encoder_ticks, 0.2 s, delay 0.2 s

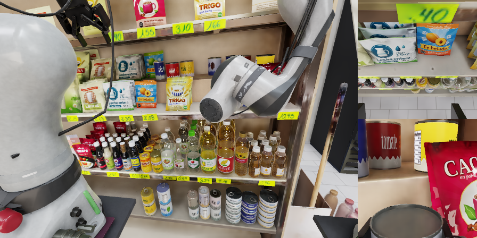R joints -25 45 63 -147 -134 68 148, 526 -149 70, 91 -42 -6, -42 -91 0, 67. L joints 5 -64 6 -162 1 125 7, 345 362 288, 46 -1 -89, 0 -100 1, 88. Camera -195 -13 242, 90 21 -38, 18 -98 -10
1768,2564,2760,370,521,2822,3733,67,2100,1321,2115,206,2063,3471,2129,88

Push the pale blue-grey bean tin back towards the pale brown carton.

1765,2567,2764,370,522,2824,3735,85,2100,1321,2115,206,2063,3471,2129,88
